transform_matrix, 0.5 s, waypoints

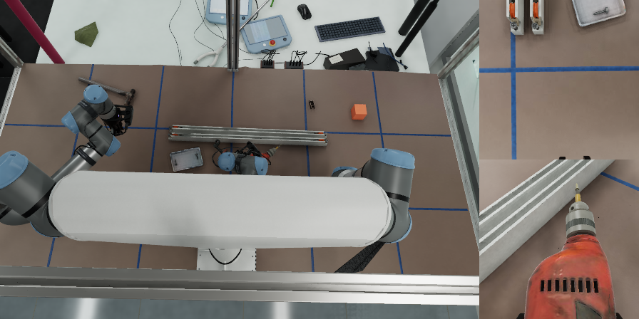R 394 -114 72, 32 -39 -86, -77 -63 1, 78. L 491 502 201, 0 0 -100, -100 1 0, 21. Camera -187 -30 1598, 36 -1 -93, 1 -100 2
right matrix: 0.548 -0.775 0.316 0.394 -0.667 -0.632 -0.395 -0.114 0.506 0.005 -0.863 0.072; gripper: 0.078
left matrix: -0.014 -1.000 -0.003 0.491 -1.000 0.014 -0.003 0.502 0.003 0.003 -1.000 0.201; gripper: 0.021

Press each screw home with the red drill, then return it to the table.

right matrix: 0.545 -0.776 0.318 0.397 -0.671 -0.631 -0.390 -0.114 0.503 -0.001 -0.864 0.072; gripper: 0.039
left matrix: -0.015 -1.000 -0.004 0.491 -1.000 0.015 -0.003 0.502 0.003 0.004 -1.000 0.201; gripper: 0.020
